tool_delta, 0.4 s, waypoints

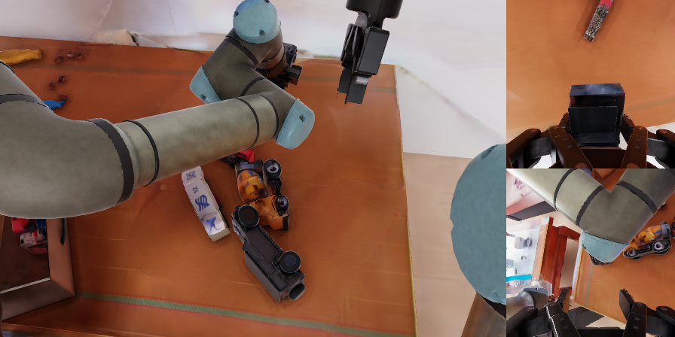R 119 507 443, -23 77 -60, -3 61 79, 65. L 6 756 717, 8 90 44, -93 -8 35, 65. Camera 856, -5 85 53, 100 5 0

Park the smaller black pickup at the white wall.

R500500500 L492536542500505478459
